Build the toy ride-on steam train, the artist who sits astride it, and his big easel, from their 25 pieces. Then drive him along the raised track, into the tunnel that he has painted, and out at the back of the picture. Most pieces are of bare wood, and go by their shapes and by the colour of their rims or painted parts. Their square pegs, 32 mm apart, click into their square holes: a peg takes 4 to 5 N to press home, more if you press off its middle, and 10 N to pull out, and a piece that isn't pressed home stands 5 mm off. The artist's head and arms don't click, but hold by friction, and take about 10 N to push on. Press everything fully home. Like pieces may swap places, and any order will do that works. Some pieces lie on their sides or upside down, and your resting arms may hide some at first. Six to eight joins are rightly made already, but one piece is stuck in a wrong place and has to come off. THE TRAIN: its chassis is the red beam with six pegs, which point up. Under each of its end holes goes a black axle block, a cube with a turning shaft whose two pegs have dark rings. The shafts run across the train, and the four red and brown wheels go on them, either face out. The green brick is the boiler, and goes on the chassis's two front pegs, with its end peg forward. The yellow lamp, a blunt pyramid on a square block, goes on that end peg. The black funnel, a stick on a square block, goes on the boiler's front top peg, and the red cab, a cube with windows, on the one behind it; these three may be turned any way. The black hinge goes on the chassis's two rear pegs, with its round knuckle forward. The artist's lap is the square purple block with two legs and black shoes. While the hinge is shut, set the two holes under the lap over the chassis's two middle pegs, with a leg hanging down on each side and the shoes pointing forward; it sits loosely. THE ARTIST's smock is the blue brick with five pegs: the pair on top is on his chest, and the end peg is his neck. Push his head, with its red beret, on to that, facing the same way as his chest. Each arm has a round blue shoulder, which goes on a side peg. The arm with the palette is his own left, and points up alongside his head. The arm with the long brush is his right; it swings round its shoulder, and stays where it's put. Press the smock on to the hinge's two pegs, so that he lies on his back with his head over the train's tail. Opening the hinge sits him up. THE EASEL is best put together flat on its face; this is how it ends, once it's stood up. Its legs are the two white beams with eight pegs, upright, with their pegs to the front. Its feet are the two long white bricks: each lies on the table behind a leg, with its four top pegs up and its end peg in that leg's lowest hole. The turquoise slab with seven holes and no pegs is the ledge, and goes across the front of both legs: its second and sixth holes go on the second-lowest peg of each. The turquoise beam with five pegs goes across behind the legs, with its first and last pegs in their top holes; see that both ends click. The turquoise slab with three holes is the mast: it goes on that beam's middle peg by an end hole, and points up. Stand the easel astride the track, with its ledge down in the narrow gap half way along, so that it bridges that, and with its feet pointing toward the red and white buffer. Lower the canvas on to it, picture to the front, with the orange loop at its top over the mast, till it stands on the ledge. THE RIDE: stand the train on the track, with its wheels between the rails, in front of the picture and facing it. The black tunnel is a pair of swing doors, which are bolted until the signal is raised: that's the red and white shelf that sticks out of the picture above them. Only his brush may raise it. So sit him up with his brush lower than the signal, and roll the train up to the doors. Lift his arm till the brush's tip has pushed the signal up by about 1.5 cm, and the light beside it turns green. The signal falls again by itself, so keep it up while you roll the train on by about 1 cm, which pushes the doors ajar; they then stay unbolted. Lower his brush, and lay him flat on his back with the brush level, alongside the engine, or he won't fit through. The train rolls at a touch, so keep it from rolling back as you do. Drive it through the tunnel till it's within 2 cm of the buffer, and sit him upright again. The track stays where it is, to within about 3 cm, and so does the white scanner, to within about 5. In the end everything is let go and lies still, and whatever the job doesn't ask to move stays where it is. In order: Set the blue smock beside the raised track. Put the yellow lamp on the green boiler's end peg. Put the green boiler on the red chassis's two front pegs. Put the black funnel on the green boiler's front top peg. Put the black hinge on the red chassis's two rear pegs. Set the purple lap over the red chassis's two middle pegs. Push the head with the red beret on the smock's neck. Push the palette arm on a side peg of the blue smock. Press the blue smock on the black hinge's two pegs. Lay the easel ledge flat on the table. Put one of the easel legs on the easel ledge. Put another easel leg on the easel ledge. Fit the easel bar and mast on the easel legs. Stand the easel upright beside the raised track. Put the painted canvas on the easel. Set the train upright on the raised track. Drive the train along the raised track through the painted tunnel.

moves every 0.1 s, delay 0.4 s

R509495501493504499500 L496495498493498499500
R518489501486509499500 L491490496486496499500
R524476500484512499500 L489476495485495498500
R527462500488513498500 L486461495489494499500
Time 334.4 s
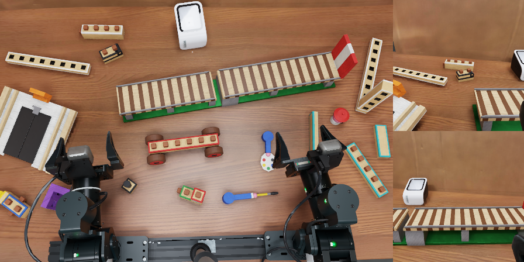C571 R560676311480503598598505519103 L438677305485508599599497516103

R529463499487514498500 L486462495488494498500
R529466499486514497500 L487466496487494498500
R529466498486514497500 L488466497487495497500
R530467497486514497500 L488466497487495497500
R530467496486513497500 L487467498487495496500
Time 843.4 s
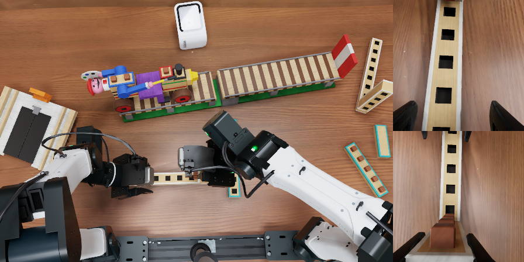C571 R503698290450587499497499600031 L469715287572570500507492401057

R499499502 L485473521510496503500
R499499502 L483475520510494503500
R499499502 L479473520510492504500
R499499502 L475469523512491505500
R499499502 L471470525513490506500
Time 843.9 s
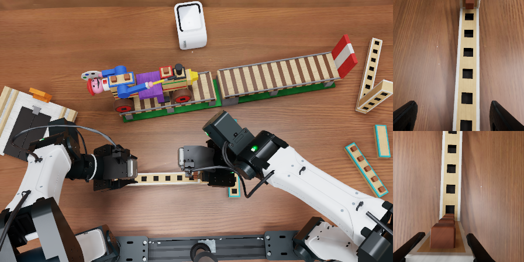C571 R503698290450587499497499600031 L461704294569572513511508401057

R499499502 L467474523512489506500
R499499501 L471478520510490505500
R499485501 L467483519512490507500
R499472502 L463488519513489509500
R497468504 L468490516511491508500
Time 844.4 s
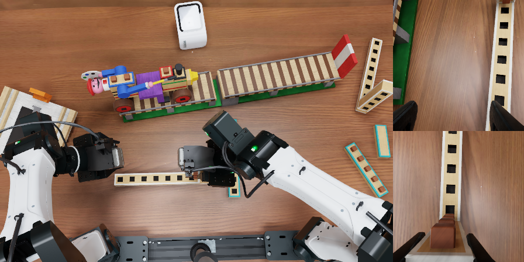C571 R503698290450587499497499600031 L450695301561573532523523405057

R504463508504500504490 L483493509505496504500
R515460509505501506490 L493495505
R522452511507500508490 L496495505
R511456510508499510490 L496495505
R511457507509497512490 L496495505
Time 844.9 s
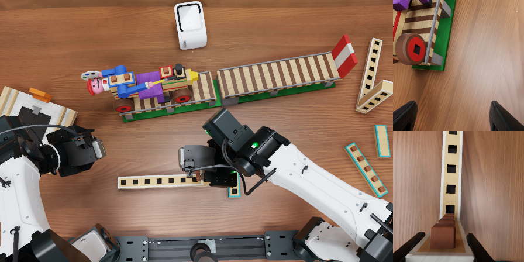C571 R505695289455589496496503600031 L439692306549572549532537413057

R518461502507497512490 L496495505
R527460500507498512490 L496495505
R514465501508497512490 L496495505
R514477497509496512490 L497496504
R518486493508496512490 L499499502
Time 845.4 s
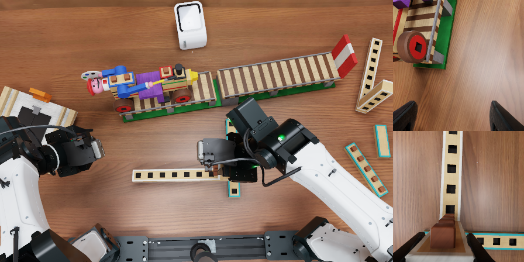C571 R518687291455589499499501600031 L439692306549572549532538413057

R524493488507497511490
R517494488506496510490
R506499492505495509490
R498503494504496508490
R496505495503497507490
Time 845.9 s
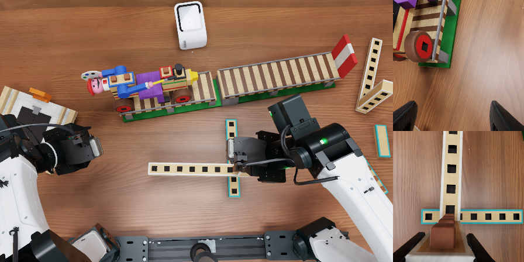C571 R531683291449586506501494600031 L438690307548572550532539414057

R495502498503498507490
R495499499504499507490
R494497499504499507490
R494497499503500507490
R494497500503500507490
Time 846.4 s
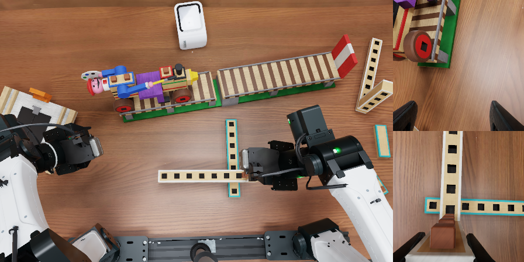C571 R534689288447585505498493600031 L438691307548572550532539413057

R495497500503500507490
R494494499502500506490
R493491500503500506490
R493489501503500506490
R493489501503500506490
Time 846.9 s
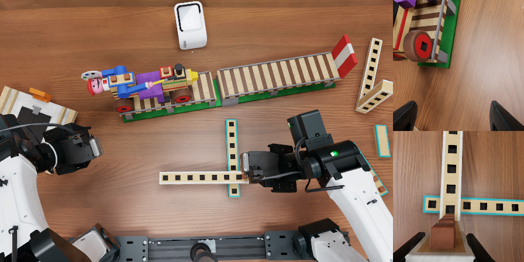C571 R535692288447585506498492600031 L438691307548572550532539413057

R493490500502500506490
R493490500502500506490
R493490500502500506490
R493490500503500506490
R493490500503500506490
R494491500502500506490
R495492500501500505490
R495493500501500504490
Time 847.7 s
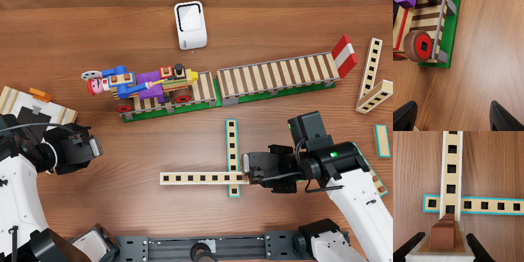C571 R535692288446584506498491600031 L438691307548572550532539413057

R495493500501500504490
R495493500501500504490
R495493501501500504490
R495493501501500504490
R495493500501500504490
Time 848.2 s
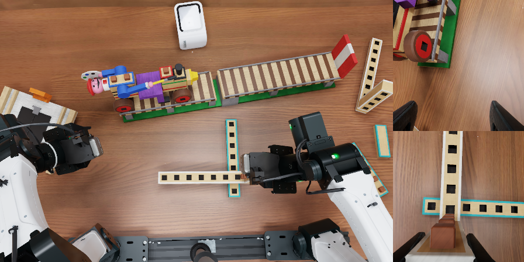C571 R535692288445583507498490600031 L438691307548572550532539413057

R495493500501500504490
R495493500501500504490
R495493500501500504490
R495493500501500504490
R496494501501500503490
R497495501
R498496502
R499497502
R499497502
R499500502
R499503502
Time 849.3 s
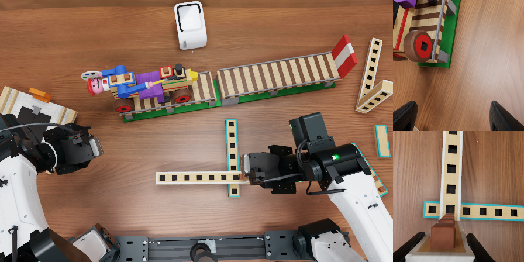C571 R534691287443582506497490599031 L438691307548572550532539413057

R499506501501501501490
R499507499
R499504499
hold
hold
hold
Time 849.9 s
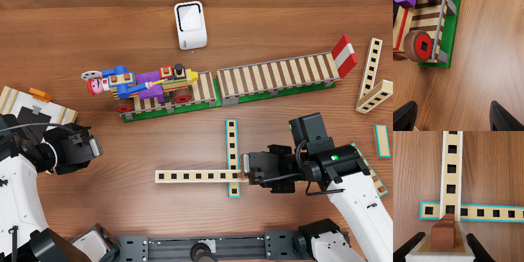C571 R533692288442581508497489599031 L438691307548572550532539413057

hold
hold
hold
R500501499
R500503499
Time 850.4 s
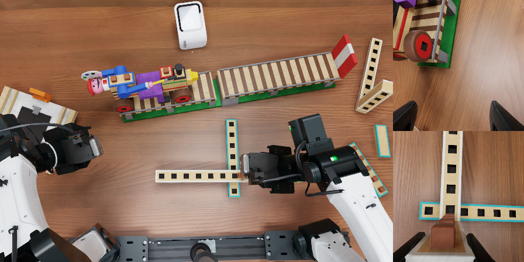C571 R533693288442581508498489599031 L438691307548572550532539413057

R500505499
R500506499
R500505499
R501504499
R502504498499500499490
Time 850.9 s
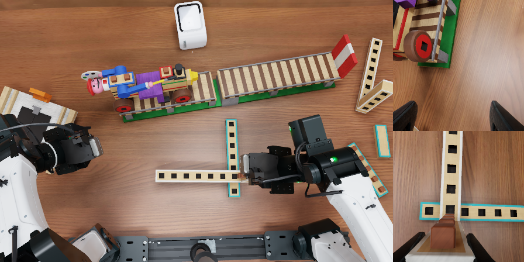C571 R533694288442581508499489599031 L438691307548572550532539413057

R504506496
R505507495
R506508494498500498490
R506508494497500498490
R505508495497500497490
